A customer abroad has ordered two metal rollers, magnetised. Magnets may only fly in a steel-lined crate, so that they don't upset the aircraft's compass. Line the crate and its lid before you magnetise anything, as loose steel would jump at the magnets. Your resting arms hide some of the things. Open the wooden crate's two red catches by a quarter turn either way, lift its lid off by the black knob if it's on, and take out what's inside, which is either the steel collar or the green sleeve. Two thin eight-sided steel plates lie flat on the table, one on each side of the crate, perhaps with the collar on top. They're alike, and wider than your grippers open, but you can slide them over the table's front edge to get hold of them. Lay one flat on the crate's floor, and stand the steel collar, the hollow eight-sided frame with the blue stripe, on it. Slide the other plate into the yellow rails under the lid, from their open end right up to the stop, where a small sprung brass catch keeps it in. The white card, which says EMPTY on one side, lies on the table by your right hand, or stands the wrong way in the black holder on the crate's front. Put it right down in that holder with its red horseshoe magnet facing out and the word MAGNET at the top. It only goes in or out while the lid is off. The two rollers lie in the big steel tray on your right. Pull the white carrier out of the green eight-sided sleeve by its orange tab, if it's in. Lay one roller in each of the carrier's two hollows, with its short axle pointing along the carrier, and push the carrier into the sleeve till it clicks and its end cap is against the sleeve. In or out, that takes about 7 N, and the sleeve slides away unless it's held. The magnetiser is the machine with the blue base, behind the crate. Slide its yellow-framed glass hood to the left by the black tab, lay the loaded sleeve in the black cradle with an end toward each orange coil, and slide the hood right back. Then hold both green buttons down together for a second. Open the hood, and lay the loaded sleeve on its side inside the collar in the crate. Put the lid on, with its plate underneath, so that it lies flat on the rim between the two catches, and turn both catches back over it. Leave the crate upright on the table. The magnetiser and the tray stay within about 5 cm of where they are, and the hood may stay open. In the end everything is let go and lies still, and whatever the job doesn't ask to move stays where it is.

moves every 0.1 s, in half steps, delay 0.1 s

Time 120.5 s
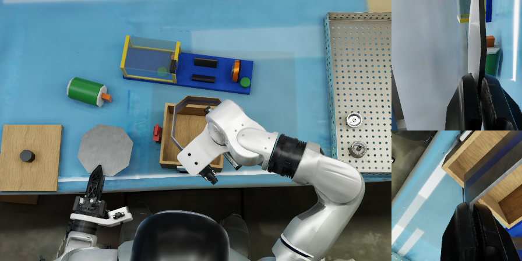C576 R514701291498600495437503577002e553649269 L451717287519510598489599492004e416681224

R546492493 L527442545508514501498
R562496494 L531440549506516503498
R578496496e545490449 L538430554506520503498
R578496494e539490448 L541438544500518504498
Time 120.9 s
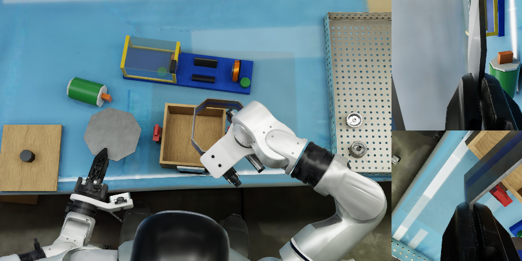C576 R525700290498600494437503577002e561648263 L455710295527513595484598491004e414676231

R576496494 L544448534494518505498
R578498496 L545450527494518505498
R578498496 L546456519492516505498e498482520
R582496495 L550460513488516505498e501514490
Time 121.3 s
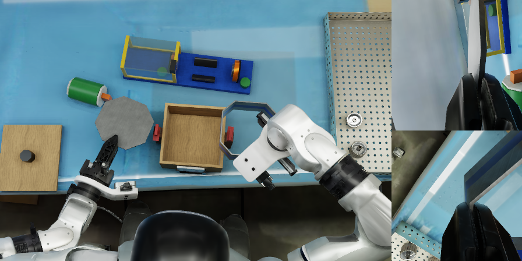C576 R539700288498600494436503577002e567648254 L461706299536524590478596483004e413672236

R580496496 L551460509489516507498
R550496499 L560448512491522509498
R520496502 L564444513490526515498e550632499
R500496502 L565448509484528522498
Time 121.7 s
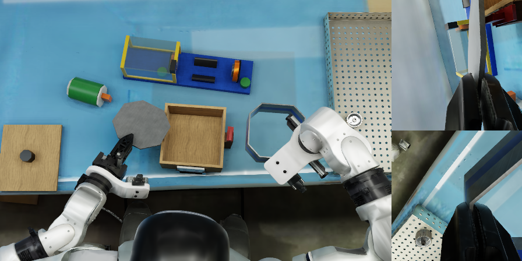C576 R551700287499600494436504576002e570649248 L470704299543541581474591468004e416682234

R500496502e496486498 L561460504478526522498
R500496502e494484499 L556472498472524523498
L558480494468522517498
R500504496 L556484496465520514498
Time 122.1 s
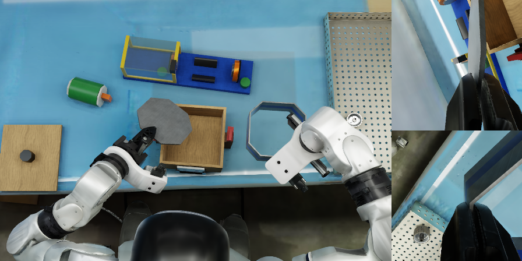C576 R551700287498600494436504576002e570647248 L483697300549560563454579460004e426694252

L550488499467516512498e535454603
R498494504 L536490502475512509498e522452572
R498496504 L530492503481508506498
L529488505484506504498
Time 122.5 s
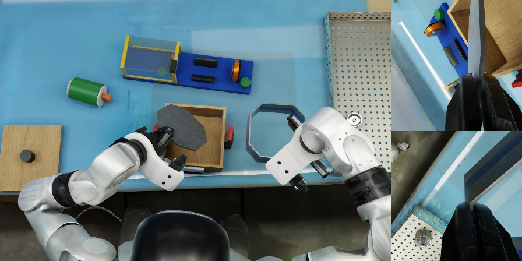C576 R551700287498600494436503577002e570647248 L490697298548574547443567452004e431689267

L529480509490506501498
Re494486501 L523480510492506501498e510458533
Re494484501 L519480510e501454526
R502504498 L515484510500502496498
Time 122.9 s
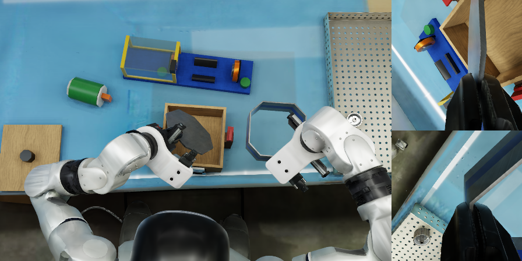C576 R551699288497600495436502577002e569646248 L493697298546581537438559449004e434685272

R503508494 L517490510501502494498
L514490515503500494498
R500496502 L514486515507500493498e495474507
L514480515509500493498e495474507
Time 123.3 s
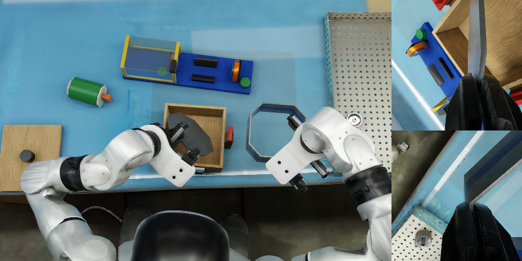C576 R551700287497600494436503577002e569646248 L494700297545583533437556447004e434682273

L509478513509500493498
L515474510509502491498
L513470513511500491498
L511472513509500491498
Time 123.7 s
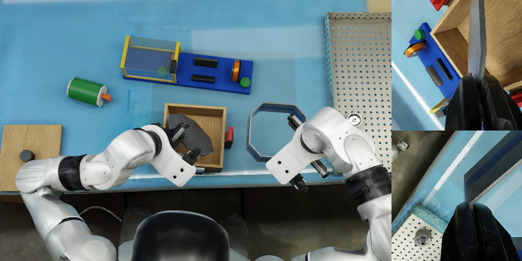C576 R551700288497600494436503577002e569645248 L494700298545583533437556447004e433680274

L509476511509500493498
L505484510506500495498
L503490506
L500496504
